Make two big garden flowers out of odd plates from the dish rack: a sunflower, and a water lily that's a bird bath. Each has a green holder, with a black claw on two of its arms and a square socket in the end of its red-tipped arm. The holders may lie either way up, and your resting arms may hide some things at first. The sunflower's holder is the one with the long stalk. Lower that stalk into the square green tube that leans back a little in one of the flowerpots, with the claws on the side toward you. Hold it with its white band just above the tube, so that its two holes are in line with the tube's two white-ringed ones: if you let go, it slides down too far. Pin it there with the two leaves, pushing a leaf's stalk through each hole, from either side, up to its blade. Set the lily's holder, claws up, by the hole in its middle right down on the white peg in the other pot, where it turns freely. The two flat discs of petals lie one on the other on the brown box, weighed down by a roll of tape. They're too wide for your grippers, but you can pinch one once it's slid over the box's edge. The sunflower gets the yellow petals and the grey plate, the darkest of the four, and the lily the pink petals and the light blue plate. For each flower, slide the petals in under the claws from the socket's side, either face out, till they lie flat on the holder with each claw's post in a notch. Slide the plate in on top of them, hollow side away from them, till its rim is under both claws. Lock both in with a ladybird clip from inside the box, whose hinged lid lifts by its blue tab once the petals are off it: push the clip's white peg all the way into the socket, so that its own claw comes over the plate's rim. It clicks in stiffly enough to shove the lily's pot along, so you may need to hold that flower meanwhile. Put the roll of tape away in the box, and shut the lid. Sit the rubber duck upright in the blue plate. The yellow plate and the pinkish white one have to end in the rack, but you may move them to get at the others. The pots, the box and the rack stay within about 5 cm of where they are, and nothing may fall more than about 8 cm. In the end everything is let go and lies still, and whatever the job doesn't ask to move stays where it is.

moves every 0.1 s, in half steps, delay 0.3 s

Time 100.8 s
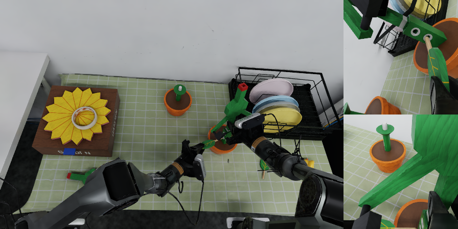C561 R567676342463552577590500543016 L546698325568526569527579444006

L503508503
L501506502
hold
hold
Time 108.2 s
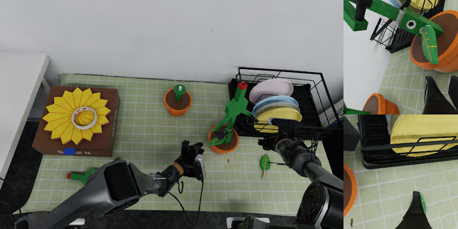C561 R613686328529584545595478479053 L545700325567528569525579443019

R510588447446522548509
R504592447453518552506
R503566459469510539500
R499542473480506528500
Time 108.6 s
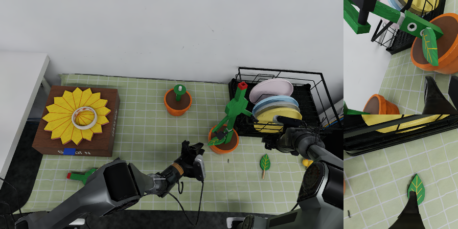C561 R617697323519597516594487467063 L545700324567528569525579444019

R500518484488502515500
R501504490494500507500
R500498494
R500498494
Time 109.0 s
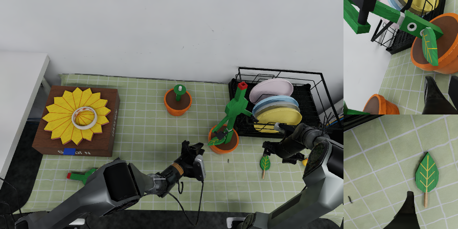C561 R617706319502600502593499464065 L545700324567528569525579444019

R500498492
R500498492
R502498494
R501498496
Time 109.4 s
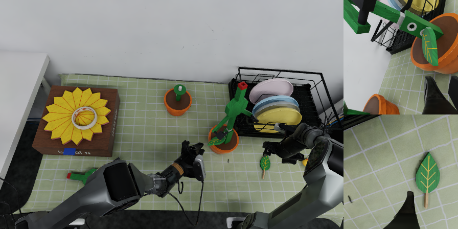C561 R617707319501600502593500464065 L545700324567528569525579444019

hold
hold
hold
hold
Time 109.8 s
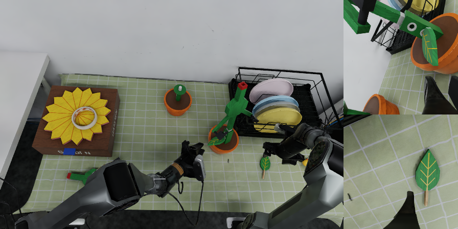C561 R617707318500600500593500464065 L545700324567528569525579444019

R502534499500496500500
R503568497500492500500
R503576497500492500500
R499566496
R499552498
R498546499
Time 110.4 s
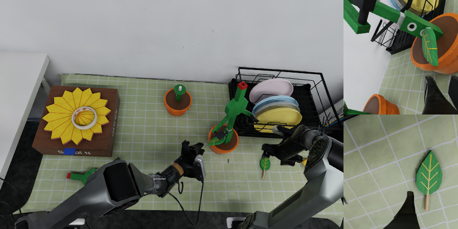C561 R617714317500600500594500467065 L545700324567528569525579444019

R499538498
R497532497
R497520497
R497512495
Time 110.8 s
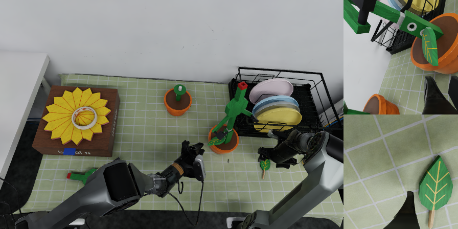C561 R617721317500600500595500467065 L545700324567528569525579444019

R495508495
R495508495
R495508495
R495506495
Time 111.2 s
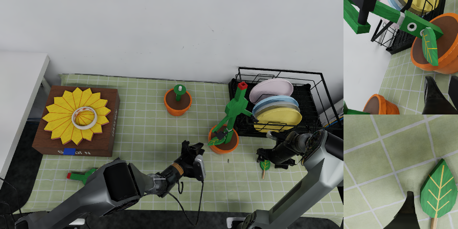C561 R618723318500600500595500467065 L545700324567528569525579444019

R497506497
R499504498
hold
hold
hold
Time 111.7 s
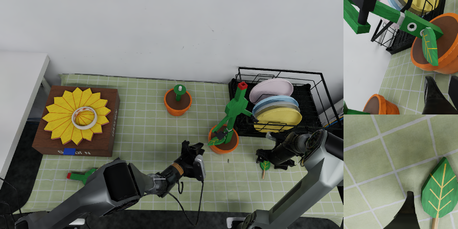C561 R617723317500600500595500467065 L545700324567528569525579444019

R500500500500500500463
R500500500500500500463
R500500500500500500477
R500500500500500500488
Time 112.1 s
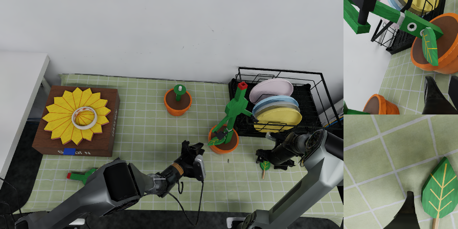C561 R617724317500600500595500467051 L545700324567528569525579444019

R500500500500500500488
R500500500500500500488
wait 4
R498452499 L486462492519516513500
R496404499500498500490 L471422484541532525500
R482372499500490500490 L461394477557542536500
R468366497502480501490 L456384480562546538500
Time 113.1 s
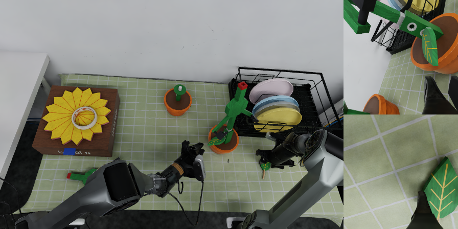C561 R617723317500600501595500467041 L545699323568528568523579444019

R453368498504470501490 L456386478562546538505
R441372495505464503490 L457392476561548541505
R429378493507458504490 L455400473561546543500
R419382493512454503490 L453404473560546545500
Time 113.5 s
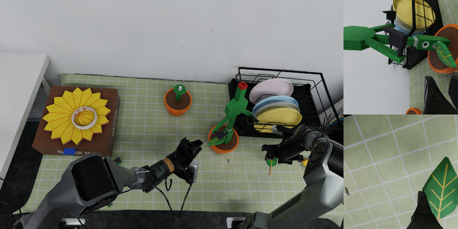C561 R614702317501600502597500476041 L538678320580521557496596471022

R413390501516450502490 L454406471560546545500
R407400508520448501490 L452410472562546548500
R405410516523448500490 L454418477556542544506
R406416520525448499490 L459422483551538541506
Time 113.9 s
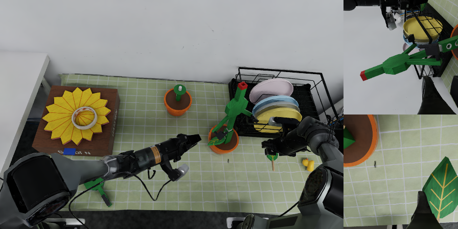C561 R602682317499600509600501500041 L532658315589521540473596510024

R401418523529446500490 L471444494536526528500
R396414526533444499490 L477466500523514521500
R390412522537442500490 L488488507511504511500
R390412518539442500490 L492498512504498507500
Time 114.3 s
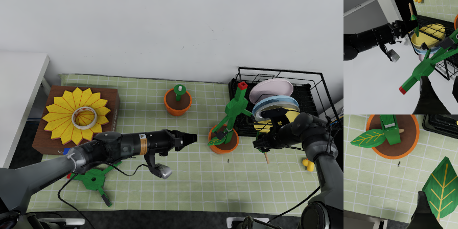C561 R587669320495598521595499530041 L526643310592530525462580546029

R396420509537446502490 L496500515
R401424505537448502490 L495498517
R389432491541440501490 L495498517502494501500
R371436480548428500490 L495496517502494501500
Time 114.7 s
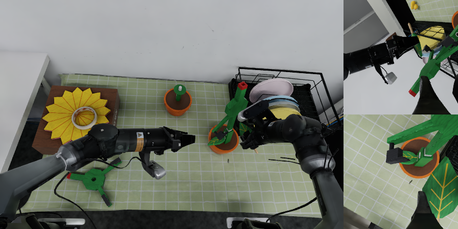C561 R569658322485592535580491559041 L524642309592533522460576551029

R382464470544430499490 L498498514
R399488467540436498490 L499498510
R434498476529456500490 L499500504
R456496486521472499490
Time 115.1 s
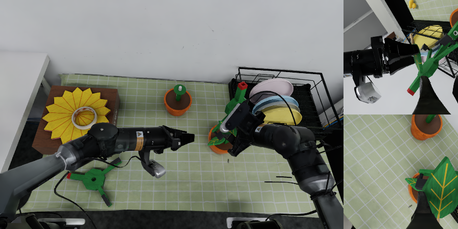C561 R549649319469583546553475581041 L524642311591533524459576551029

R476488496512486501490
R488486499508496502490
R494486500506498502490
R496486501505500503490
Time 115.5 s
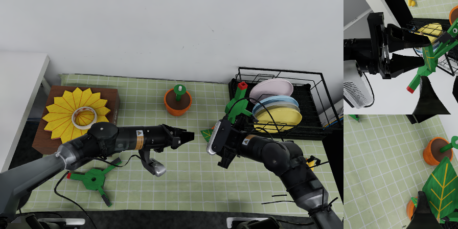C561 R541651315461579547535465587041 L524642311591533524459576551029

R498488501
R498488501
R498490501
R498494501
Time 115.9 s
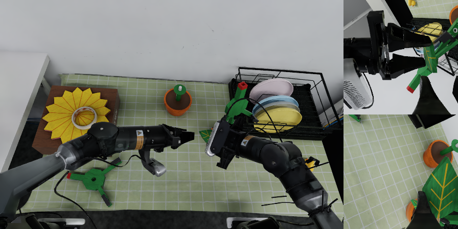C561 R541650315460578548535464587041 L524641311591533524459576551029

R498496501
hold
hold
hold
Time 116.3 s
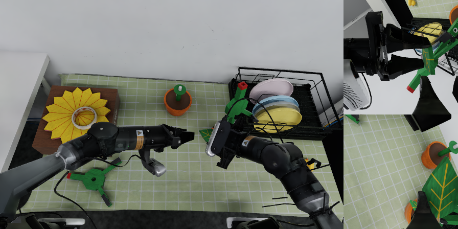C561 R541650315460577549535464586041 L524641311591533525459576551029

L528512512
L556524521499500498500
L567526526
L568522518
L549510509
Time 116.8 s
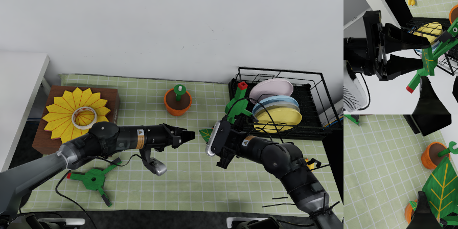C561 R540650315459577549536464586041 L527643314591533525459576550029

L536504506
L520500501
L513498499
L509498496502502499470
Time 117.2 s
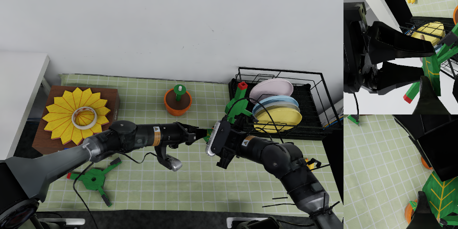C561 R540650315459577549536464586041 L535647316591533525459576550029

L509498496502502499470
L509498496502502499485
L504504499499500502494
L504506499499500502494
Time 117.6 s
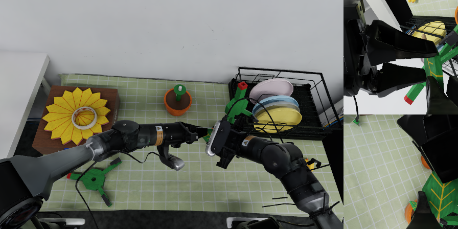C561 R540650315460577549536464586041 L536646316592531525460577550006

L504506499499500502494
L502506499
L502504499
L502504499
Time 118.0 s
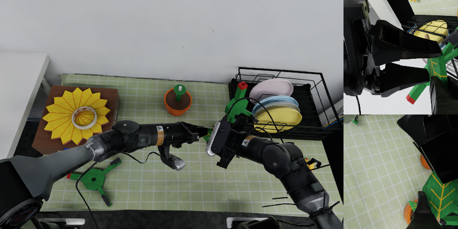C561 R541649316460577550535463586041 L536646317591531526460576550006

L501504498
L501504498
L501504498
L501504498
hold
R498500499500500500514 L500502500
R499500502 L500500500
R499498502500500500514
R505502503500502500505 L498488501
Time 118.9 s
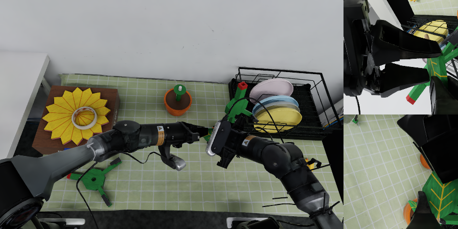C561 R541649316460577550535463586045 L536646317591532526459576550006

R527474483 L498482501
R546446461499504498500 L498482501
R567446458505526505500 L498482501
R578464463508546515500 L498484501
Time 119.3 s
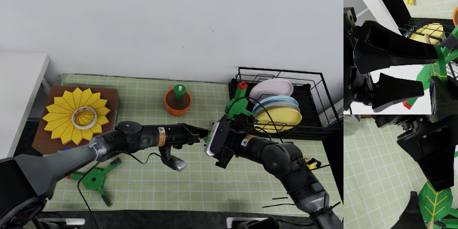C561 R540648315458576549535464586058 L537649316591534525458576550006

R578492480509560521500 L514520479475500487494
R573510489506564522500 L530560456446500477494
R574520495511568528500 L534590449427494470494
R583520500517574529500 L532608449421490470494
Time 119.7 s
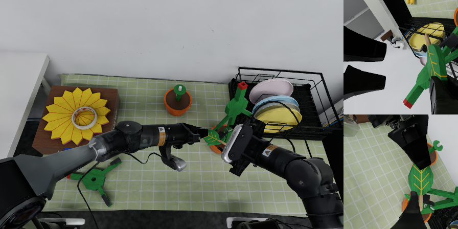C561 R550638308462570561553462576058 L537648316591533525459577549006

R583520500522572533500 L520604464427480472494
R581516499525570538500 L510596480433474474494
R575514497531564539500 L497590497440466476494
R569514496534558542500 L487584509448462478494
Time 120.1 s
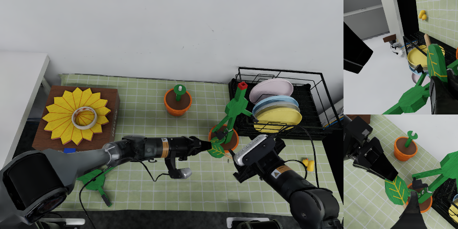C561 R560640306476559577583471548058 L543663308595527518471595511006

R558512493535550540500 L478576521456458480494
R550510493533542540500 L472570528461454483494
R538508496525530530500 L465562544461442483494
R530506498518520519500 L462556558460430481494
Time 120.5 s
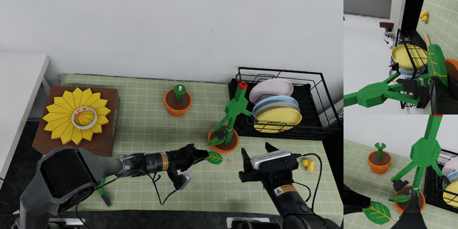C561 R570642305491540591598488515058 L542677309593522529484596477006

R523504500510512509500 L468540558460430479494
R518504501504508499500 L475524553461434477494
R514506502501504496500 L494518544470450480494
R512506501502504494500 L509526536477462486494
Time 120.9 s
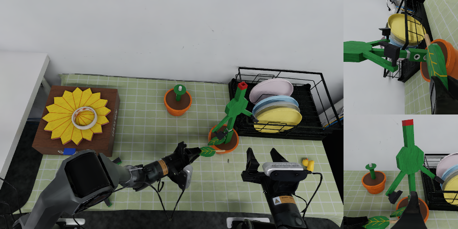C561 R573642304497529596600503502058 L537686317580524555505589455006

R512506501502504494500 L520542524485478494494
R512506503502504494500 L527550516492488500494
R510506503 L523542508496496501494
R506504502 L514532504
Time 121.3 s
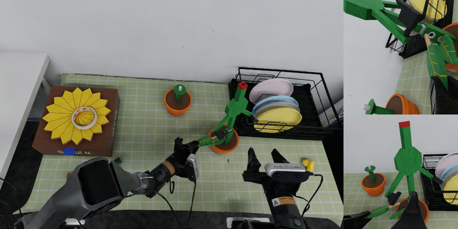C561 R574642304498528596600504501058 L539688323568523570526581447006

L506520502
L502512499
L499510498
L499510498
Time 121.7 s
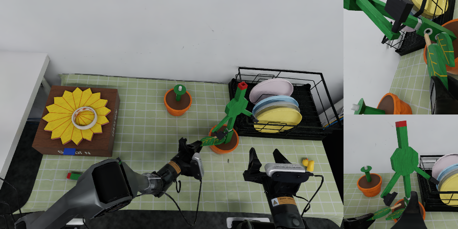C561 R575643304500527596600501499058 L542692325567524570527580447006

L497512497
L499510498
L499510498
L499508498
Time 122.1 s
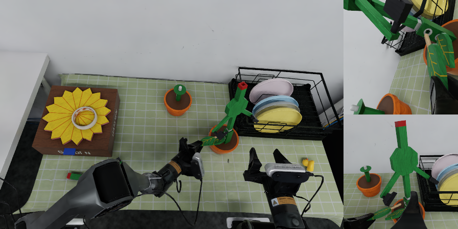C561 R575643304500527596600501499058 L542692325567524570527580447006

L498504499
hold
hold
hold
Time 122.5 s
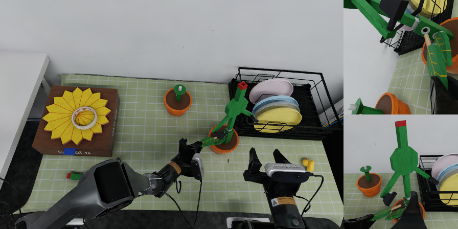C561 R575643304500527596600501499058 L542693325566525570527580446006

L499500504498498501494
L498500506495496503494
L505498505495496503494
L513492506
L520486503
L522488502
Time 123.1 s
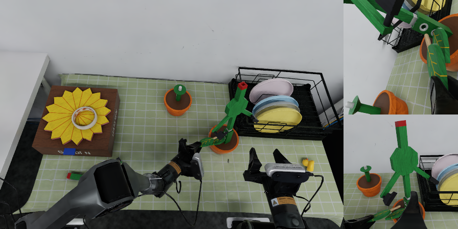C561 R575643304500527596600501500058 L542695325565528571526579444006

L516490500
L508494500
hold
hold
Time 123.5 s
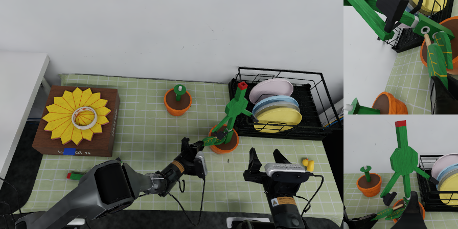C561 R575643304500527596600501500058 L545693325565528571527579444006

hold
L506498502
L508498502504502501494
L510498503
L509498505
L511498505
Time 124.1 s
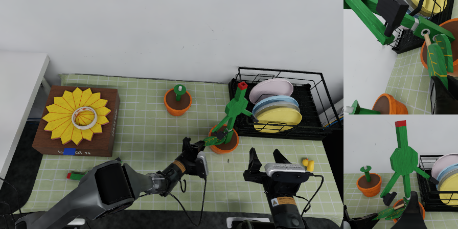C561 R575643304500527596600501500058 L545693326565528571527579445006

L509498505
L509498505
L509498505
L511498505
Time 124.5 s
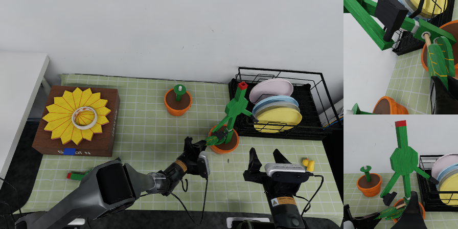C561 R575643304500527596600501499058 L547693326565527571526579445006

L513498506
L514498508
L516498509
L512496508
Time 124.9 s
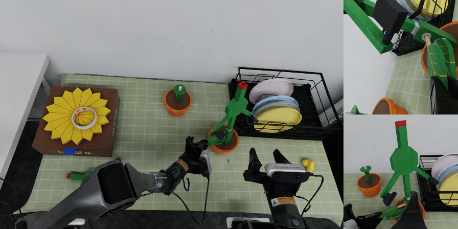C561 R575643304500527596600501499058 L548693327565527571527579445006

L515496506
L515498506
L513496506
L513496506
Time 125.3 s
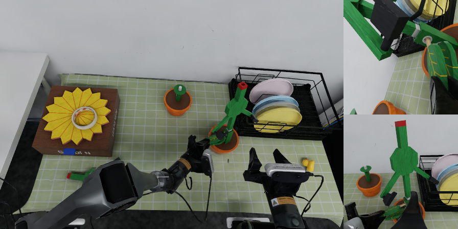C561 R575643304500527596600501499058 L550693328565528571527579445006

L516496509
L513496506
L515496506
L514496508
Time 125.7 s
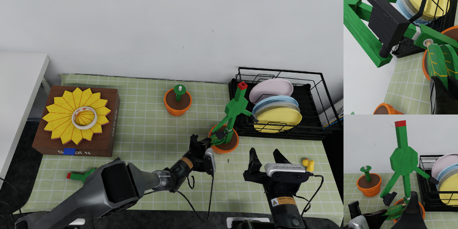C561 R575643304500527596600501499058 L552693329564528571527579445006

L513498506
L509498505
L505498503
L504498501
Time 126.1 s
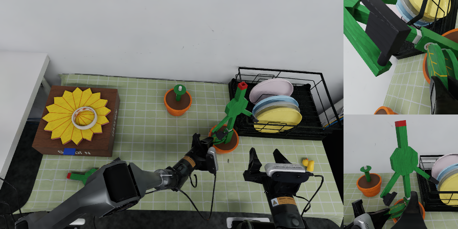C561 R575643304500527596600501499058 L554693330564528571527579445006

L502498501
hold
hold
hold
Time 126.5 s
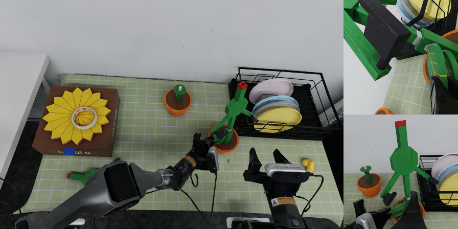C561 R575643304500527596600501499058 L554693330565528571527579445006

hold
L502498501500502500514
L502498501500500500507
L482498491500500500510
L459500483500500500505
L433500474495502505506
L417492469488502505500
L423486479478504511510
